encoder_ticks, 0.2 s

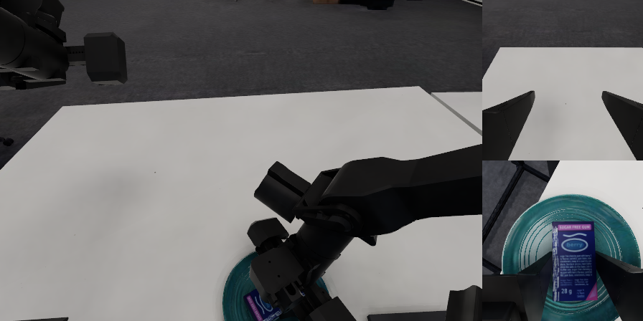R joints 50 80 33 -32 -23 -65, 96 -34 31, -19 39 -90, 89 45 0, 47. L joints 1 70 74 -44 1 1, 354 253 301, 77 0 -64, 0 -100 -1, 86. Camera -32 8 460, 73 0 -69, -4 -100 -4
2612,2960,2421,1682,1781,1308,47,2060,2844,2886,1550,2054,2056,86

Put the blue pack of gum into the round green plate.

2611,2967,2415,1694,1781,1308,64,2060,2844,2886,1550,2054,2056,86
